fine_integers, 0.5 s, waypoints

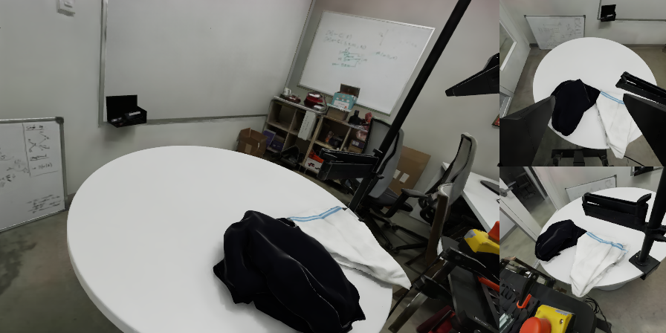R 355 -15 451, 73 0 -68, 4 -100 4, 86. Camera 392 473 403, 44 -81 -38, -78 -56 28
35490,-1493,45119,28545,788,12499,8565

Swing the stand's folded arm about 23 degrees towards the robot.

42295,-11968,37930,27490,8301,7779,8600
